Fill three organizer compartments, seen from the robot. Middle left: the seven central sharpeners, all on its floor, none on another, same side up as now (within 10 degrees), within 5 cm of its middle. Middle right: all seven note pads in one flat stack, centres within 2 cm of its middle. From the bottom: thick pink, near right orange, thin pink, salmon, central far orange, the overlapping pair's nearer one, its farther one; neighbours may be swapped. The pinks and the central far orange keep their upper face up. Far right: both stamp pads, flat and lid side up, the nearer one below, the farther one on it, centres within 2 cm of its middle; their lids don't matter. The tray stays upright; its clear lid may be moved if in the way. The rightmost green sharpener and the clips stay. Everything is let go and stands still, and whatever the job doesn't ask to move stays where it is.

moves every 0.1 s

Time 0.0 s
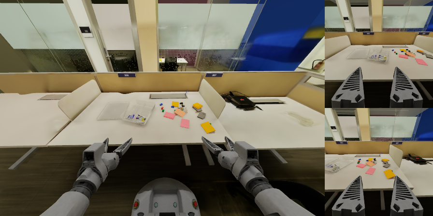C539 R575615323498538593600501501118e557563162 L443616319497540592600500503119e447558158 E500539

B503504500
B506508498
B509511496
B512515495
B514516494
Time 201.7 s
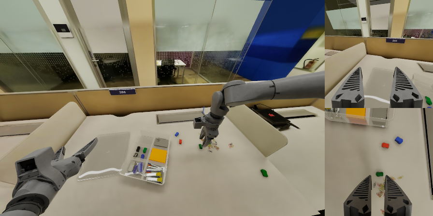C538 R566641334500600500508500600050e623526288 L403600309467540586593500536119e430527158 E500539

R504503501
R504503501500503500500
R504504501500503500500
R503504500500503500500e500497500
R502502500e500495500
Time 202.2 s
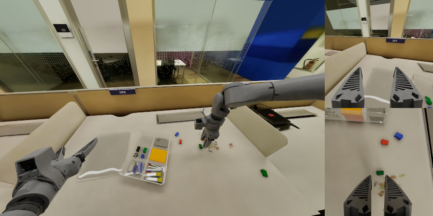C538 R568643334500600499513501599050e624527288 L403600309467540586593500536119e430527158 E500539

R500499503
R499498503
hold
hold
hold
hold
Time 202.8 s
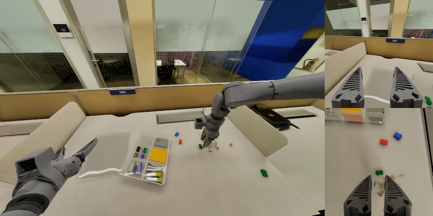C538 R568643334500600500513500599050e623527288 L403600309467540586593500536119e430527158 E500539

R500512502
R500524503
R500529500
R499528498
R499519499
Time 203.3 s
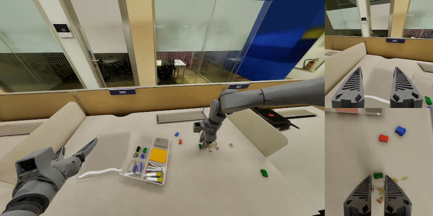C538 R569652335500600500513500599050e622530290 L403600309467540586593500536119e430527158 E500539

R499512499
R499506501
R498504501
R498501502500500500472
R499500501500500500472
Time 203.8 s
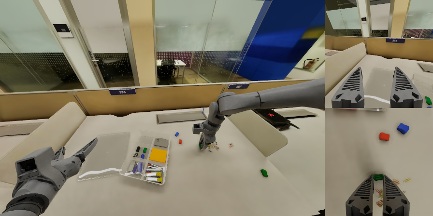C538 R569656335500600500513500599035e622532291 L403600309467540586593500536119e430527158 E500539

R499500500500500501487
R499500499500500501490
R500500499500500500490
R500500499500500500490
R499489500
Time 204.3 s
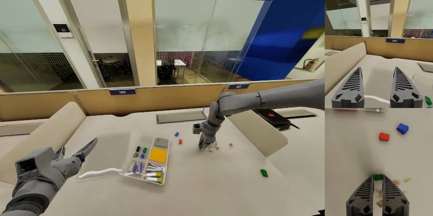C538 R568655335500600499513501599033e622532291 L403600309467540586593500536119e430527158 E500539

R498478500
R487463501
R476454499
R469464497
R468478496501501499490
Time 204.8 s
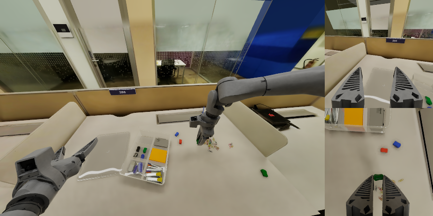C538 R558638334499600500514500599033e619526295 L403600309467540586593500536119e430527158 E500539

R468487495
R468493492e477494524
R467495493e474492524
R466492500
R464494499501500500490
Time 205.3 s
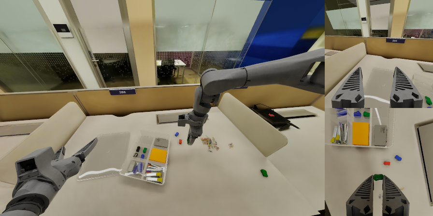C538 R541634331499600500515500599033e606525306 L403600309467540586593500536119e430527158 E500539

R465498495
R465499495499501499490e468489520
R465499495e466482518
R462496502
R462497500
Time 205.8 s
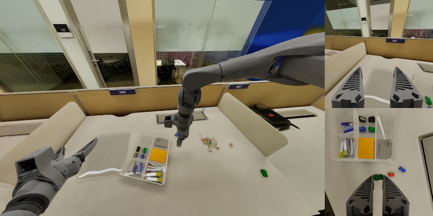C538 R523633328500600499516501599033e590521315 L403600309467540586593500536119e430527158 E500539

R462499498
R461499498501501501490e463479509
R461499498e463476507
R461497502
R462498500
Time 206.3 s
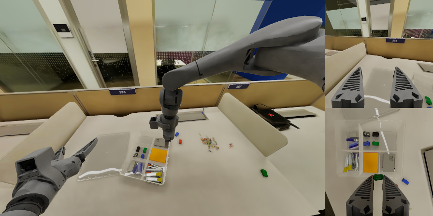C538 R505633325500600499517501599033e573515319 L403600309467540586593500536119e430527158 E500539

R463499497
R461499496e460489500
R461500496501501500490e459489498
R462499497
R466500499
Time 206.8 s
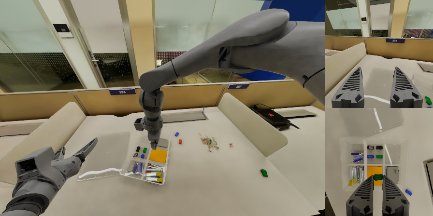C538 R487633323500600500518500598033e555513318 L403600309467540586593500536119e430527158 E500539

R471501498
R476502496
R481502496e479498495
R488501497e486495496
R491502499
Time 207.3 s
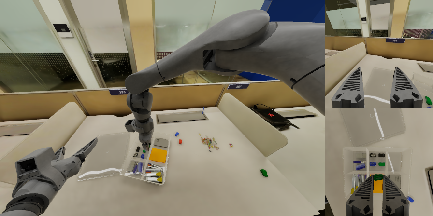C538 R477634322500600500518500598033e545514316 L403600309467540586593500536119e430527158 E500539

R492503500
R492504499
R494505498499502500490
R495505498
R496504499
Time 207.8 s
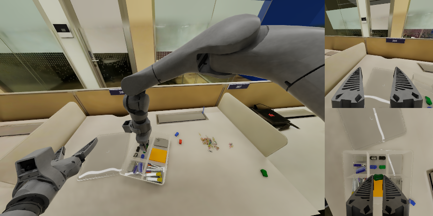C538 R474635321500600500519500598033e542515316 L403600309467540586593500536119e430527158 E500539

R496504499
R496504499
R498503499
hold
hold
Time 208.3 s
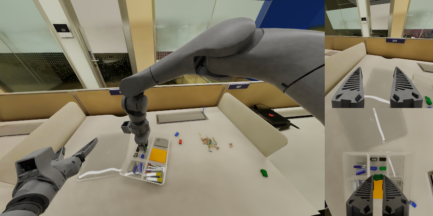C538 R473637321500600500519500598033e540517315 L403600309467540586593500536119e430527158 E500539

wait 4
R502514499
R503528498
R503530500
R503524501
R502521502
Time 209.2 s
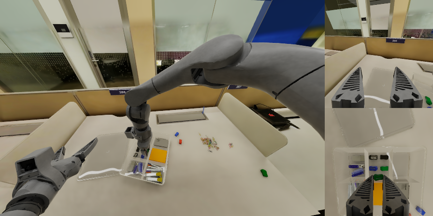C538 R475648320500600499520501598033e541523316 L403600309467540586593500536119e430527158 E500539

R501522501e503525501
R499517502e503523501
R499512500
R499506502
R499503504
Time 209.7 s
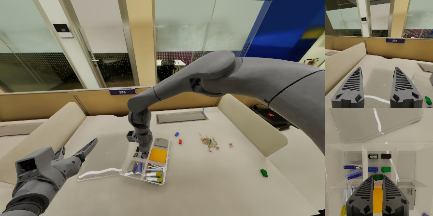C538 R475654319500600498519502598033e541530316 L403600309467540586593500536119e430527158 E500539

R499501505502499500514
R499500505502499500505
R499500504
R499500504
R499500504
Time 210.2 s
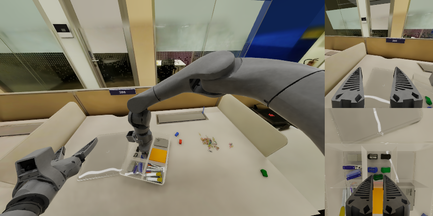C538 R475654320500600499519501598038e541530316 L403600309467540586593500536119e430527158 E500539

R499500503
hold
R500487501
R500474501
R501457500e508476503
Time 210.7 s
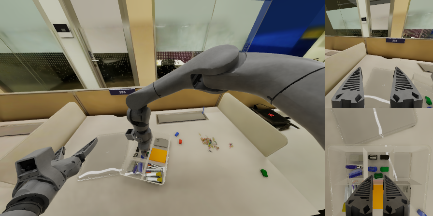C538 R475648320500600500518500598038e542527316 L403600309467540586593500536119e430527158 E500539

R503447502500498500500e509469502
R514460506500490500500
R523476508499483500500
R530490508498481500500
R531496507498481500500e528479503
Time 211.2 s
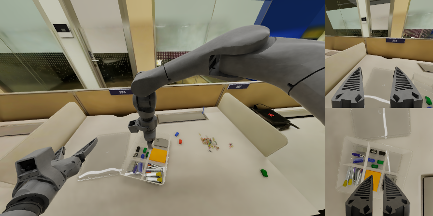C538 R484635325500600501494499600038e552518318 L403600309467540586593500536119e430527158 E500539

R532499506498481500500e528472500
R529495511500480500500
R529496510500481500500
R530497509499481500500
R530497510499480501500
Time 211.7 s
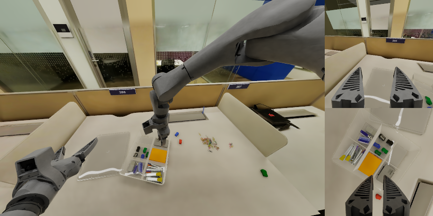C538 R499635331500600501460500591038e566507318 L403600309467540586593500536119e430527158 E500539

R529496510499480501500
R529496509499481500500
R529496510499481500500
R529497510499480500500e531494492
R529497510499480501500e531497492
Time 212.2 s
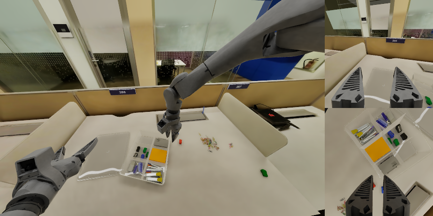C538 R514635337500600500429500571038e580501314 L403600309467540586593500536119e430527158 E500539

R530499509499481501500
R529497510499481500500
R528497510499482500500
R525498511500484500500
R518499508500488500500
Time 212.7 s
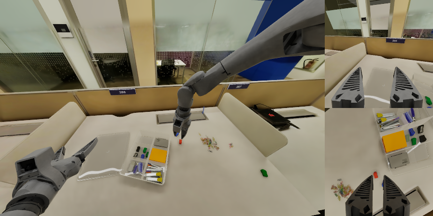C538 R528635342500600500411500545038e590500311 L403600309467540586593500536119e430527158 E500539

R513503506500491500500e512507497
R511506505500492500500e510509499
R509508502499493501500
R508507502499494500500
R504507502500495500500
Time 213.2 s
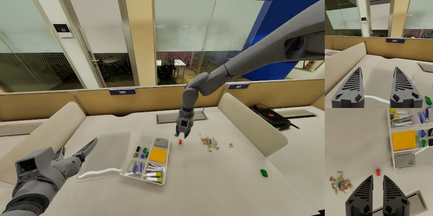C538 R533637344500600500406501533038e594503310 L403600309467540586593500536119e430527158 E500539

R501507501500496500500
R501507500500497500500
R501506501500497500500
R501506501500497500500
R501506501500497500500
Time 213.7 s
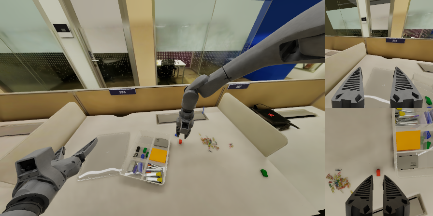C538 R533641344500600500404500526038e593504311 L403600309467540586593500536119e430527158 E500539

R500504500
hold
hold
hold
R500512501500499500500
R500524501500497500500
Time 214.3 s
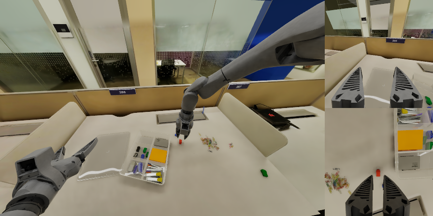C538 R533644345500600500403500524038e592506312 L403600309467540586593500536119e430527158 E500539

R501529498
R500528497
R500520499
R501512500
R501506501e503508500
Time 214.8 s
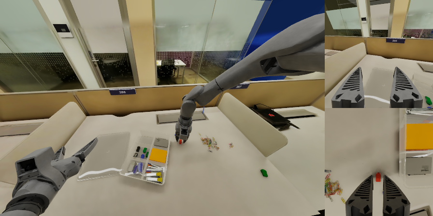C538 R533654344500600500403500522038e591513314 L403600309467540586593500536119e430527158 E500539

R501504501e503507500
R500502501500501500470
R500500501500501500470
R500499502500500500488
R500499502500500500492
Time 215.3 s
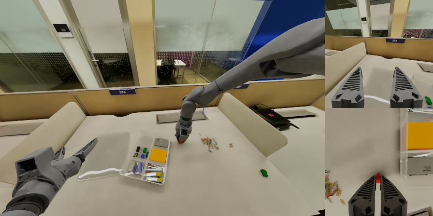C538 R534655344500600499403500523017e591514314 L403600309467540586593500536119e430527158 E500539

R500499501500500500492
R500499500500500500492
R500489500
R500478500
R495460499
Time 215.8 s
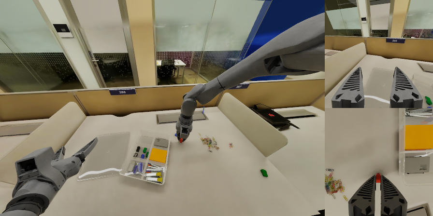C538 R534649344501600499403501523017e592511313 L403600309467540586593500536119e430527158 E500539

R492448498
R476452493
R463461489501499500490
R461480486e482496506
R465493487e482505509
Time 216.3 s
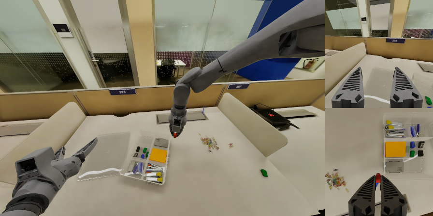C538 R519631340500600501402500522017e587502312 L403600309467540586593500536119e430527158 E500539

R467502484
R466503484499499500490
R466503485
R467502486
R466502486
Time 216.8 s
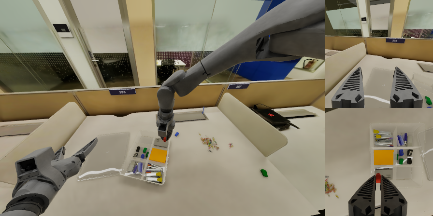C538 R502631333500600500402500521017e576505316 L403600309467540586593500536119e430527158 E500539

R466502486
R466502486
R466502486499499499490e473515505
R465502486e473516504
R466503486
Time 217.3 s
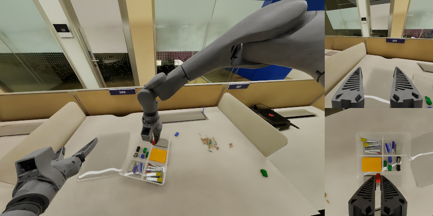C538 R485631327500600500402500520017e562510318 L403600309467540586593500536119e430527158 E500539

R466502485
R466502485
R469502487
R479502490500499500490
R483505492
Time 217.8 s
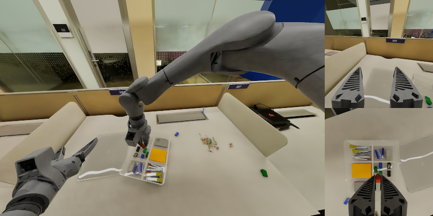C538 R471632322500600500402500519017e550514318 L403600309467540586593500536119e430527158 E500539

R484506493
R485506493
R488506494
R490505494
R492503495
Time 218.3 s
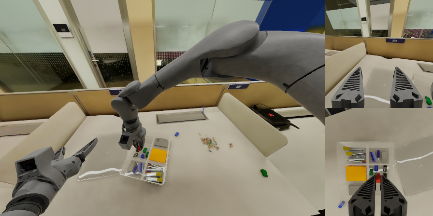C538 R465634320500600500402500519017e544517317 L403600309467540586593500536119e430527158 E500539

R494502496
R494502496
R494503496
R495503496
R495502496
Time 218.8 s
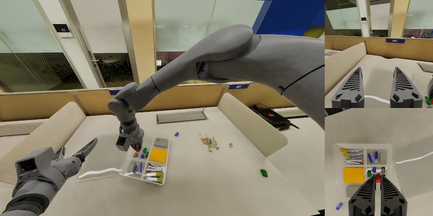C538 R462635319500600500402500519017e542519316 L403600309467540586593500536119e430527158 E500539

R497501497
R498501498
hold
hold
hold
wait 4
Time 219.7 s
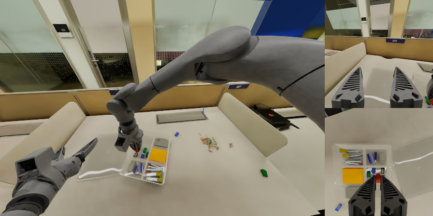C538 R461635318500600500402500519017e541520316 L403600309467540586593500536119e430527158 E500539

hold
R500514497
R500528495
R500535495
R498533496e499531500
R498523498e502527500
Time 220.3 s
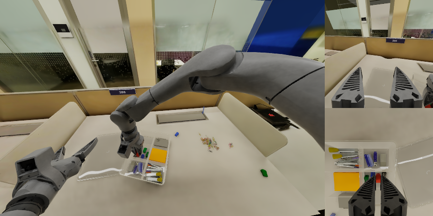C538 R461648316501600500402501519017e539528315 L403600309467540586593500536119e430527158 E500539

R500515496
R500507500
R500504502
R500503504500500500514
R500502504501499500505e502505500
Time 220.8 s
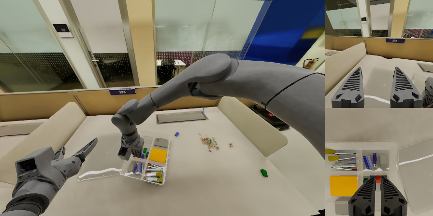C538 R461651316501600499402501519021e539532315 L403600309467540586593500536119e430527158 E500539

R500501502
hold
hold
hold
hold
R500487501
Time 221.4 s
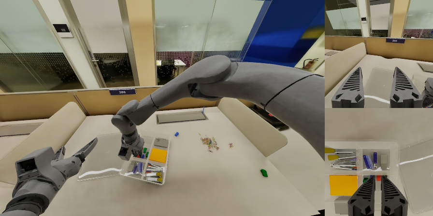C538 R461650316501600500402501518022e540532315 L403600309467540586593500536119e430527158 E500539

R500474501
R509460507500503500500
R517452512500505500500
R526468519500507500507
R531488522500507500507
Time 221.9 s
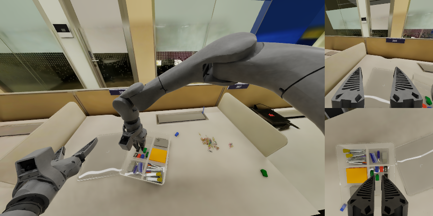C538 R468635320500600499403500524025e548522318 L403600309467540586593500536119e430527158 E500539

R533499522500508500505
R532500521500508500505
R533499521500508500505
R533499521500507500500
R532500521500507500505
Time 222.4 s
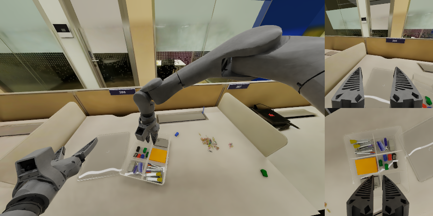C538 R483634330500600500407500536032e562519320 L403600309467540586593500536119e430527158 E500539

R532500521500507500505e524490499
R532500521500507500500e524490498
R531498521500507500500
R531499520500507500500
R531499520500507500500
